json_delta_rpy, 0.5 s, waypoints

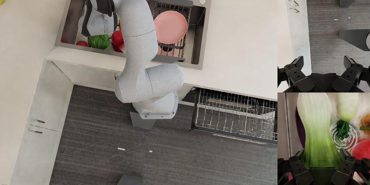R 343 -652 98, 21 -4 -98, -98 -3 -21, 70. L 334 242 534, 1 -1 -100, -100 2 -1, 85. Camera -6 -7 1498, 4 -21 -98, -98 -18 0

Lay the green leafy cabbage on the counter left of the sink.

{"right": {"position": {"x": -6.1, "y": 3.1, "z": 45.7}, "rotation": {"roll": 0.2, "pitch": 0.1, "yaw": 0.0}, "grip": 0.36}}
